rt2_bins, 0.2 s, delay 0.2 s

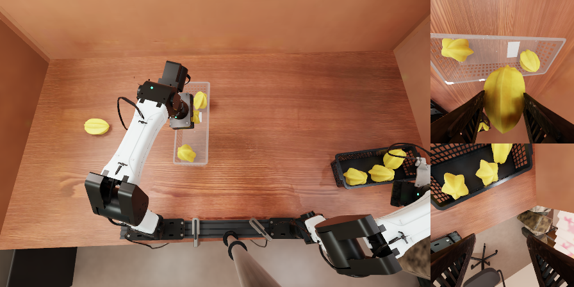R 76 -521 208, -3 -32 -95, -30 -90 32, 81. L 359 121 191, 22 -21 -95, 98 2 22, 59. Camera 30 25 896, 31 1 -95, -1 -100 -2

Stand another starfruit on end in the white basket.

0 128 129 128 128 128 128 30 128 128 128 128 129 129 111
